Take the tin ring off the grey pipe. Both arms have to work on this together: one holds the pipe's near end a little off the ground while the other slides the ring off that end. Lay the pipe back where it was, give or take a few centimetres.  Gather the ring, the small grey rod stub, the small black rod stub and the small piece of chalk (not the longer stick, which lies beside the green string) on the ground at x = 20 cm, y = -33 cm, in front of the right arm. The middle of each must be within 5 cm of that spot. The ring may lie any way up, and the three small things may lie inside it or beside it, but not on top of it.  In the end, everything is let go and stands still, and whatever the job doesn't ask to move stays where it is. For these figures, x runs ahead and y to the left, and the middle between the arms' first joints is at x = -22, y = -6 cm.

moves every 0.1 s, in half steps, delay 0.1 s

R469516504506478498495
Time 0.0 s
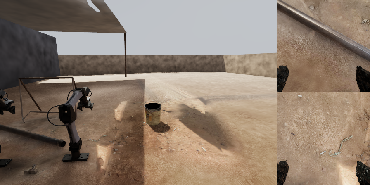C513 R378621562495588547599500511094 L207622541495588548599499513094

R437532510512456495495
R399560507512432492489
R375562507516416491492
R362572504513410494487
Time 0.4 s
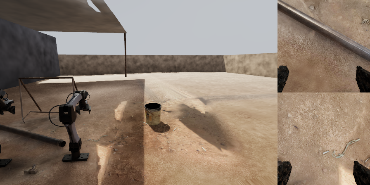C513 R369632561489590542595497530084 L207622541495588548599499513094

R361582506509408495491
R359588504507408496487
R358594503504408496491
R358598500503408497487
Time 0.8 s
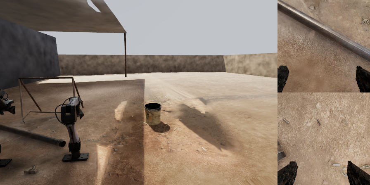C513 R349648559476592532571494570068 L207622541495588548599499513094

R359598494501408499491
R359590494503408500488
R356584494504408502492
R361580497504416504489
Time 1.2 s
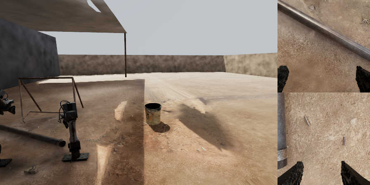C513 R331663558471594517537494593054 L207622541495588548599499513094

R370572501504426504493
R405568499501458507500
R435568496498486507500
R472546490496496504500
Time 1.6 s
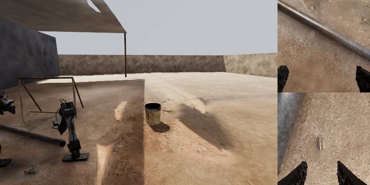C513 R312680556471596504500496600043 L207622541495588548599499513094

R495534483492498499500
R500518484492498499500
R498510486493498501500
R497510487493498501500
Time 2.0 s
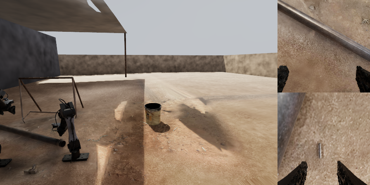C513 R311684556471596504499496600043 L207622541495588548599499513094

R498510486493498501500
R497510487493498501500
R497510487493498501500
R497510487493498501500
R497510487493498501500
R497510487493498501500
R497508487493498501500
R498506489493498501500
R498504489
R499502490
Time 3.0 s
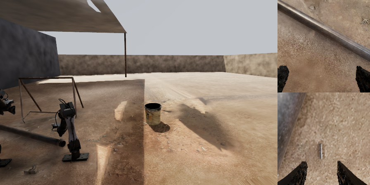C513 R311685556471596503499497600043 L207622541495588548599499513094

R498502491
R499502490
R499502490
R499502490
R499502490
R498502491
R499502493
R500502494
R500500494
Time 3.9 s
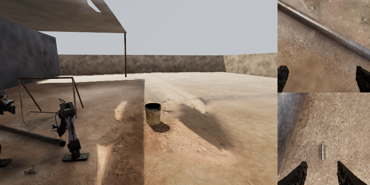C513 R311685555471596502499498600043 L207622541495588548599499513094

R500500494
R500500494
R500500494
R500500494
R502500496
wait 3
R498508513508500491500
R493514525514500482500
R496530517509500484500
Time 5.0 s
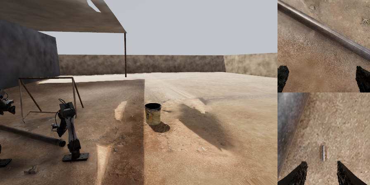C513 R310686555470596501499499600043 L207622541495588548599499513094

R501536513506502489500
R506528516507504493500
R507526517507504496500
R507526517507504496500
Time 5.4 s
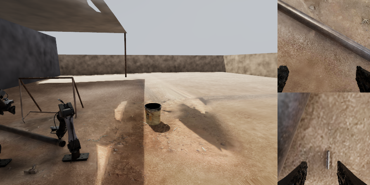C513 R310692553476597498496501600043 L207622541495588548599499513094

R504524520509504498500
R503522519509504498500
R500522518508502501500
R502518517508502501492
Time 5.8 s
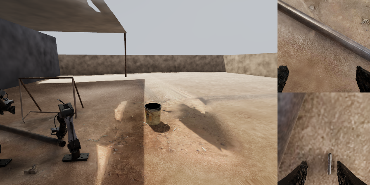C513 R310695553477597498496501600043 L207622541495588548599499513094

R503518516507502499492
R505518512506502498495
R509518508
R509518508
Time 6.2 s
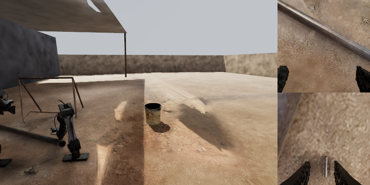C513 R309695554475597500496499600035 L207622541495588548599499513094

R508518506
R508516506502502496484
R509514508502502496484
R511510504502502496473
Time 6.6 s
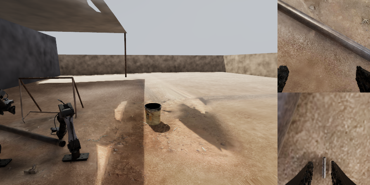C513 R308695555474597501496498600024 L207622541495588548599499513094

R513508502500502494481
R514510504500504494495
R512510505502504493500
R522452507502514493500
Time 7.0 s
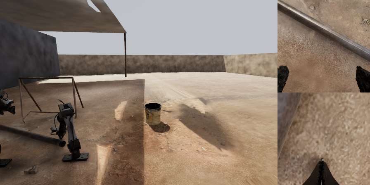C513 R308695554474597501496498600003 L207622541495588548599499513094

R532396509502524493500
R557378540503544497498
R575368575511558506499
R602418618511572509499
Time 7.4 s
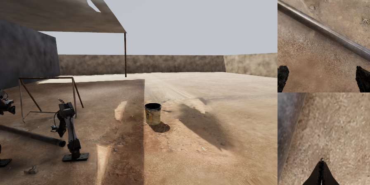C513 R311686556474597501506500600003 L207622541495588548599499513094

R613468640508576509499
R618488639505576509499
R614488637505574509499
R614484637506574510499
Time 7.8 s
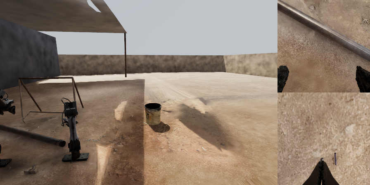C513 R328682572474596510539501592003 L207622541495588548599499513094

R618476642509576510499
R612482636511568509499
R604490627512560508499
R570520585510534505499
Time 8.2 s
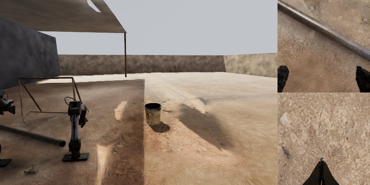C513 R350683592477595520574504567003 L207622541495588548599499513094

R542544551508512501499
R518544529507502499499
R507540520507500499499
R505530517507500499499
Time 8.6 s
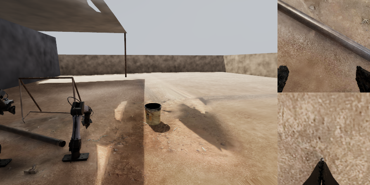C513 R357690598479595521580505559003 L207622541495588548599499513094

R505524517508500501499
R509522519509500498499
R509524519507502496499
R509516519507502496499
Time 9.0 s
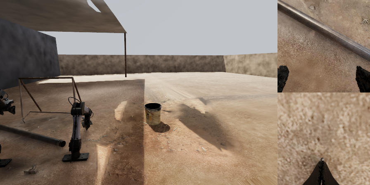C513 R357693598479595521580505559003 L207622541495588548599499513094

R510510518507502496499
R510508518507502496499
R510508518507502496499
R510508518507502496499
R510508518507502496499
R510508518507502496499
R510508518507502496499
R510508518507502496499
R510508518507502496499
R510508518507502496499
R510508518507502496499
R509508513504502496499
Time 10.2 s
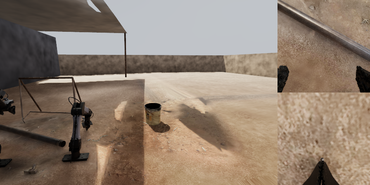C513 R357695599478595523580504559003 L207622541495588548599499513094

R511508509
R508508506
R510508505
R508508503
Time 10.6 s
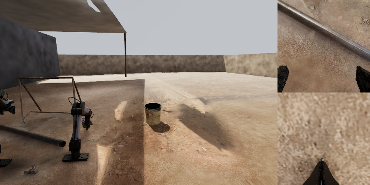C513 R357694600478595524580503560003 L207622541495588548599499513094

R508508503
R508508503
R510508502
R510508502
R510508502
R510508502
R510508502
R507498502502502496514
R504488502502502496512
R498436491500500497508
R494384481501498499500
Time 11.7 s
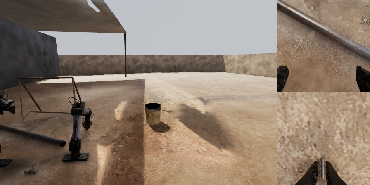C513 R357694600478594524580503560014 L207622541495588548599499513094

R460382439503462497511
R427392399506426498511
R404416374507402496519
R398450361502394496513
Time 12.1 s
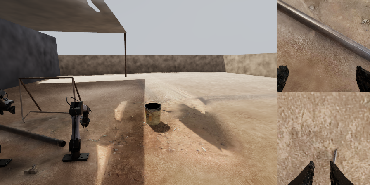C513 R350684593475595521568501574028 L207622541495588548599499513094

R410478395507418496512
R422490433514442501506
R453512465510472502500
R472530493507490505500
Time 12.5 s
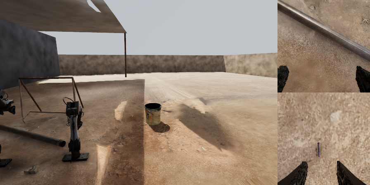C513 R336686576472596508533502594042 L207622541495588548599499513094

R487526506507500505500
R491526505504500504500
R496524504
R496522504
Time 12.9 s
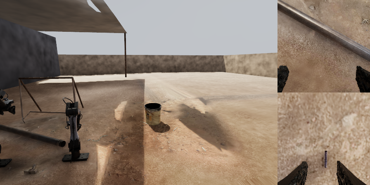C513 R334692575472596509530500595042 L207622541495588548599499513094

R501520507501502501500
R504522510503502500500
R502514509
R503514503
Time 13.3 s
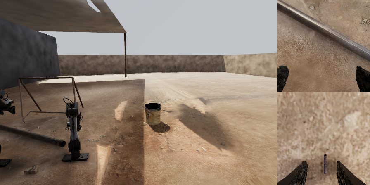C513 R334695576471595510530499595042 L207622541495588548599499513094

R504514499
R506514498
R504514496
R506514495
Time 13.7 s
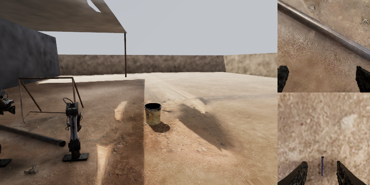C513 R334695576471595511530498595042 L207622541495588548599499513094

R506514495
R506514495
R506514495
R506514495
R506514495
R505512493
R505514493
R505506493497502497480
R506496495497502497480
R507496493495502497467
